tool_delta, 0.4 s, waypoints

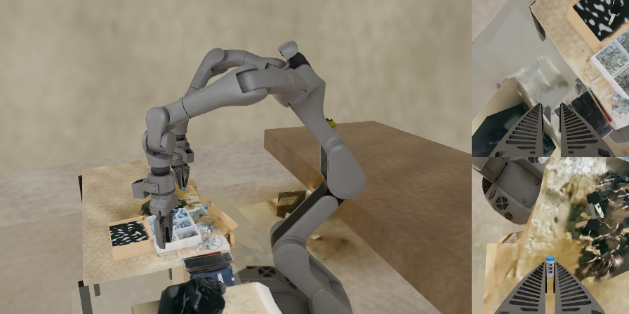R -260 819 1833, 0 100 0, -80 0 -60, 14. L -226 709 1153, 0 100 0, 32 0 95, 32. Base. Camera 855, 0 34 94, 100 0 0

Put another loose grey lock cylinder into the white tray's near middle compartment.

R499501474500500501494 L500500500500500500501 B500500500
